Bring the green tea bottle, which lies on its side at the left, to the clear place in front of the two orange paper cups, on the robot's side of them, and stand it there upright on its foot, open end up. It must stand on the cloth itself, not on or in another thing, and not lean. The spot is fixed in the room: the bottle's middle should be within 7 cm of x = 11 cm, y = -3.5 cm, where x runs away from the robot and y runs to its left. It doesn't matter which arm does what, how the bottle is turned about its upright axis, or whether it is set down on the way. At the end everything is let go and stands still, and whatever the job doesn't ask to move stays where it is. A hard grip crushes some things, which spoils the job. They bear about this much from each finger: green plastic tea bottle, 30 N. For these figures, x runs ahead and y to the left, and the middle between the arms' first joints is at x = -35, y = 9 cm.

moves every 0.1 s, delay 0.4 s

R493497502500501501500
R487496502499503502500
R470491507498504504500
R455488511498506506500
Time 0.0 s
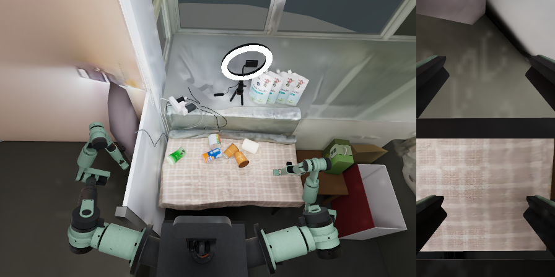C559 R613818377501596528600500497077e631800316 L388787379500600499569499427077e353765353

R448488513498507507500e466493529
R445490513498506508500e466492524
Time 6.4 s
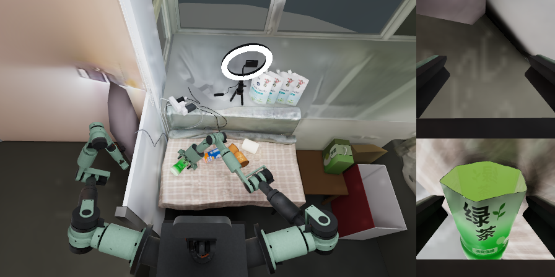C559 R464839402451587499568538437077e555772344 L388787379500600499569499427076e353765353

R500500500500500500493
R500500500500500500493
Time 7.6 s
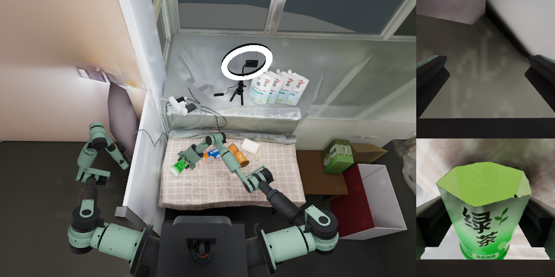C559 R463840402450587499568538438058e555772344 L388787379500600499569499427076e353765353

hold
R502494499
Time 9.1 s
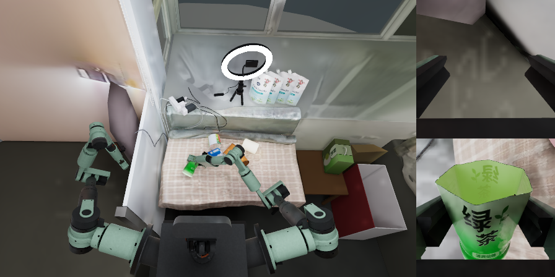C559 R484817396443573538578563496058e586798329 L388787379500600499569499427076e353765353

R541500498524495492500
R541503498524496491500
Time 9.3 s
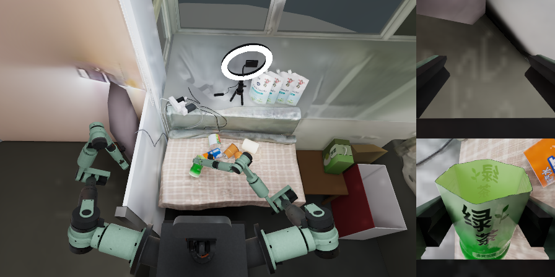C559 R493815394443567548580559513058e598802324 L388787379500600499569499427076e353765353

R539506499524497490500
R536508499524497489500
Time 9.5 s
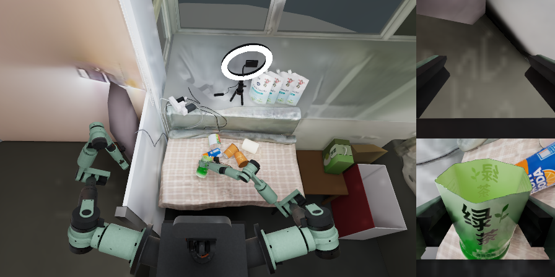C559 R502814394444560558582550527058e610804320 L388787379500600499569499427076e353765353

R530510500522498489500e531502460
R525511501520499490500e520503458
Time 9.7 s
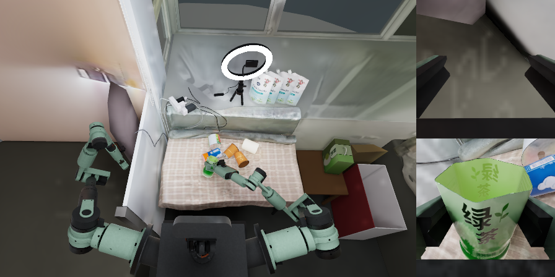C559 R510814393446552567584539538058e621805314 L388787379500600499569499427076e353765353

R519512502514500492500
R515513502510500494500
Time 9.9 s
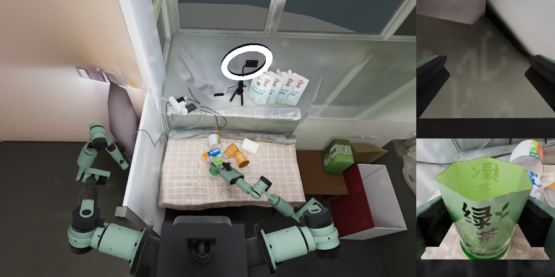C559 R518815393449543574586524546058e630805306 L388787379500600499569499427076e353765353

R510510502505500497500
R506509502
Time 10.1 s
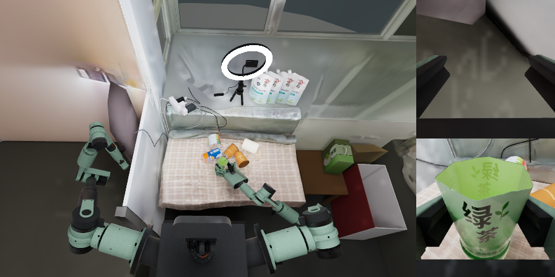C559 R524818394452534581587507549058e636806297 L388787379500600499569499427076e353765353

R503504501
hold
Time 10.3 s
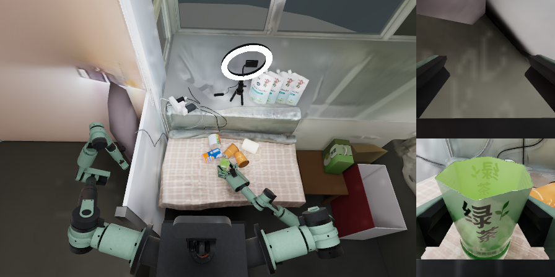C559 R526819394453530583587501549058e637806293 L388787379500600499569499427076e353765353

hold
hold
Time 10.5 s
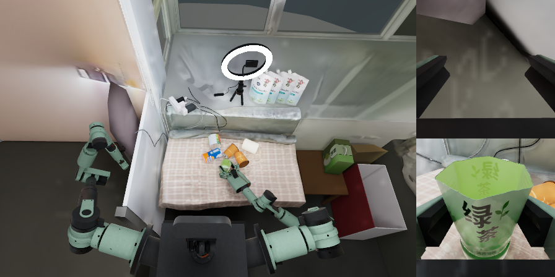C559 R528822395453530583587500549058e638806292 L388787379500600499569499427076e353765353

hold
R500500501
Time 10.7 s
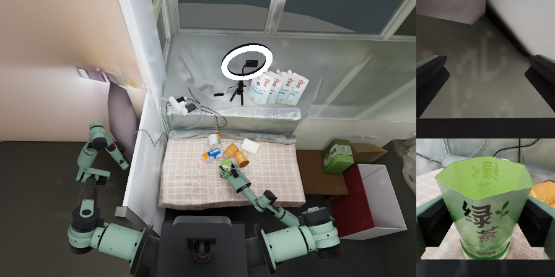C559 R528822395453530583587500549058e638806292 L388787379500600499569499427076e353765353

R500502501
R500502500
R500502500
R500503500
R500503500
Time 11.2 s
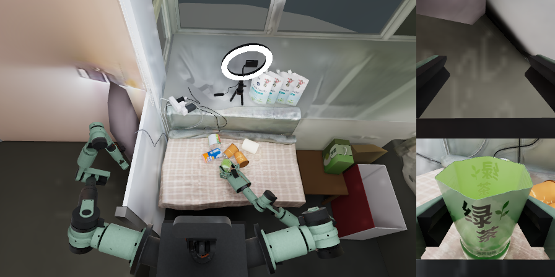C559 R528822395453530583587500549058e638806292 L388787379500600499569499427076e353765353

R500502500
R500502500
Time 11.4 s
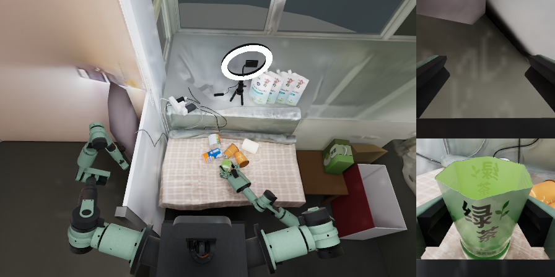C559 R528822395453530583587500549058e638806292 L388787379500600499569499427076e353765353

R500500500
hold
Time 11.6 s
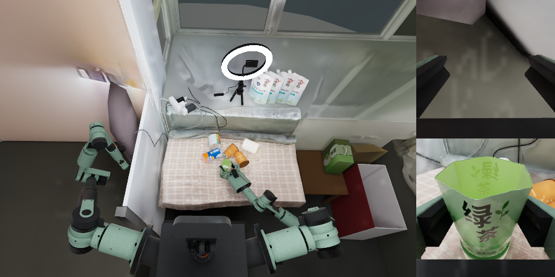C559 R528823395453530583587500549058e638806292 L388787379500600499569499427076e353765353

hold
hold
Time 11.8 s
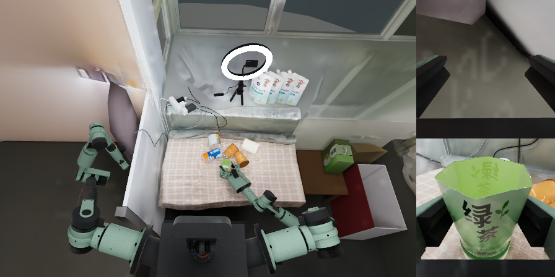C559 R528823395453530583587500549058e638806291 L388787379500600499569499427076e353765353

R500501500500500500518
R500501500500500500518
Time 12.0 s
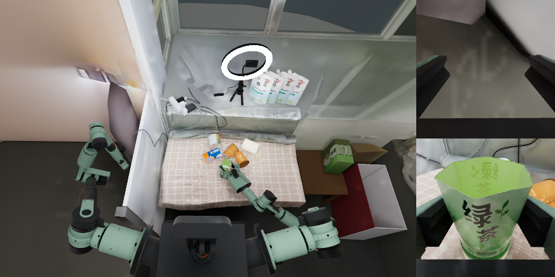C559 R528823395453530583587500549058e638806291 L388787379500600499569499427076e353765353

R500500500500500500514
hold
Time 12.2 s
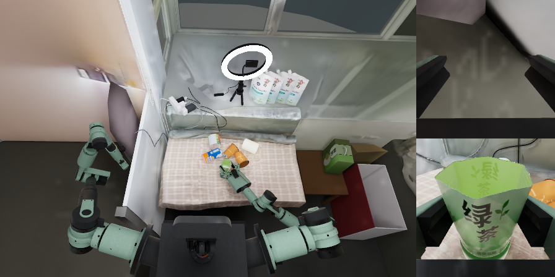C559 R528823395453530583587500549060e638806291 L388787379500600499569499427076e353765353

hold
hold
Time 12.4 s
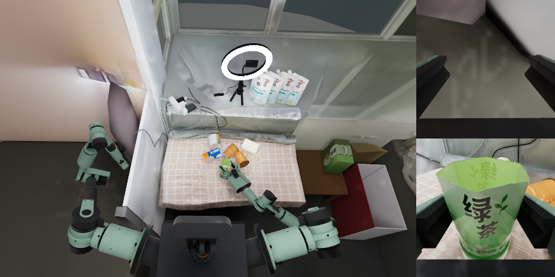C559 R529823395453530583587500549071e638806291 L388787379500600499569499427076e353765353

hold
R502499497
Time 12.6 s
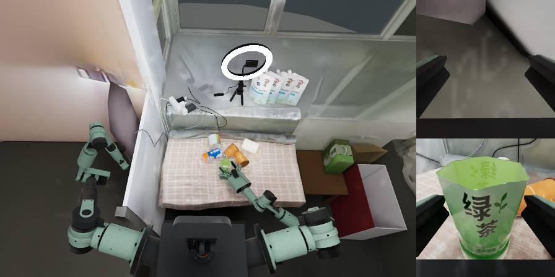C559 R529823395453530583587500549075e638806291 L388787379500600499569499427076e353765353

R504497494
R508494486
R512492479
R515489474
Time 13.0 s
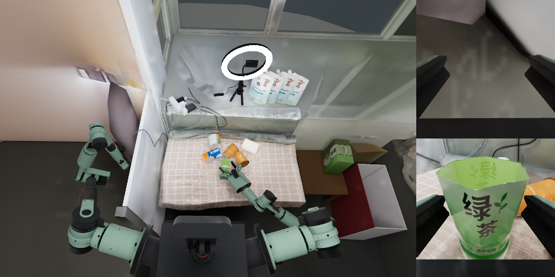C559 R529823394453530583587500549075e639806291 L388787379500600499569499427076e353765353

R517487471
R516487474e513493470
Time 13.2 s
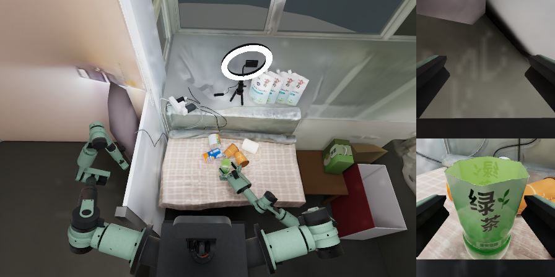C559 R529822391453530583587501549075e640805288 L388787379500600499569499427076e353765353

R514488478e510494471
R509492484
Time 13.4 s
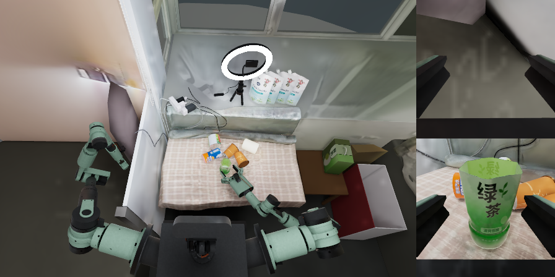C559 R532820385452530583587501550075e644804284 L388787379500600499569499427076e353765353

R506495491
R503498496
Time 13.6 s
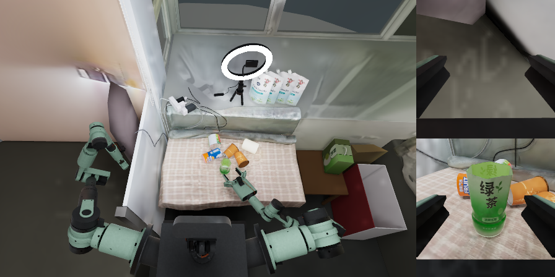C559 R536817380453530583587500550075e646802279 L388787379500600499569499427076e353765353

hold
hold
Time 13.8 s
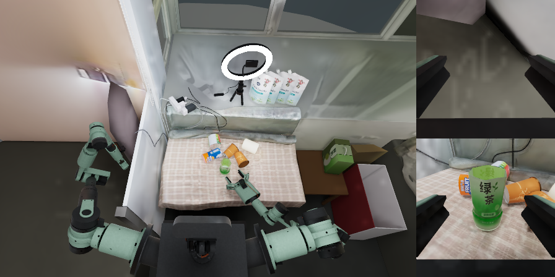C559 R538814376452530583587501550075e648802274 L388787379500600499569499427076e353765353

hold
hold
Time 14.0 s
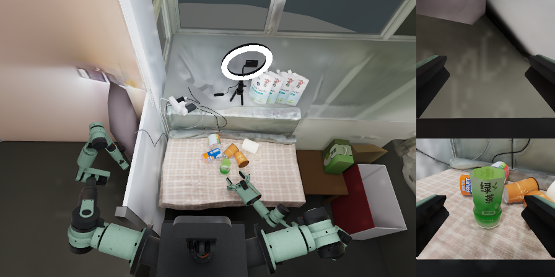C559 R538814375453530583587501550075e649801273 L388787379500600499569499427076e353765353

hold
hold
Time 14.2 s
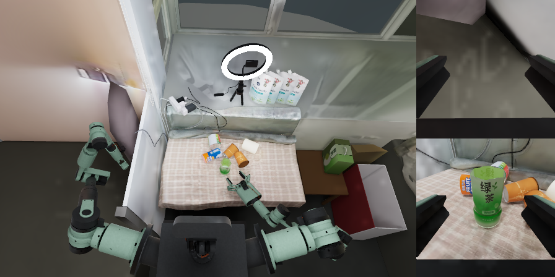C559 R538814375453530583587501550075e649801273 L388787379500600499569499427076e353765353

hold
hold
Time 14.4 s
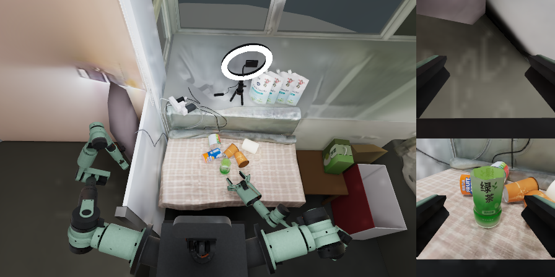C559 R539814375453530583587501550075e649801273 L388787379500600499569499427076e353765353

hold
hold
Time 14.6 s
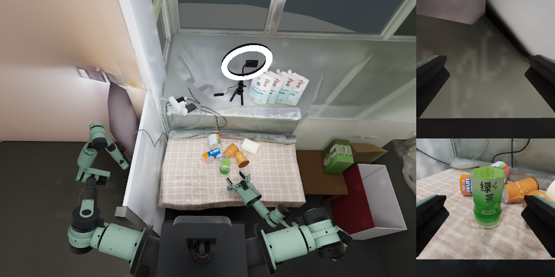C559 R539814375453530583587501550075e649801273 L388787379500600499569499427076e353765353

hold
hold
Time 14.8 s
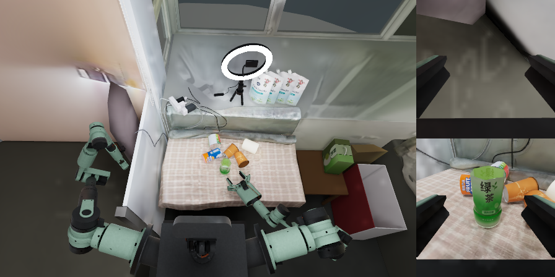C559 R539814375453530583587501550075e649801273 L388787379500600499569499427076e353765353

hold
hold
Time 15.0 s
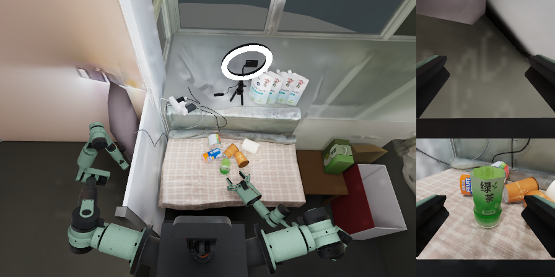C559 R539814375453530583587501550075e649801273 L388787379500600499569499427076e353765353

done
